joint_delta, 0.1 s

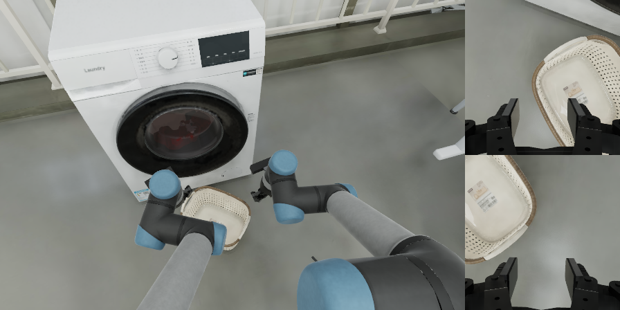R joints -192 -74 119 -142 -86 -21, 549 -215 370, 15 3 -99, 15 -99 -1, 42. L joints -210 -70 111 -144 -81 -48, 601 105 398, 27 2 -96, 32 -94 7, 43. Camera 155 31 1273, 55 -17 -82, -29 -96 0

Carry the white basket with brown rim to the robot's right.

R525643457387507440500 L514612496455483532501
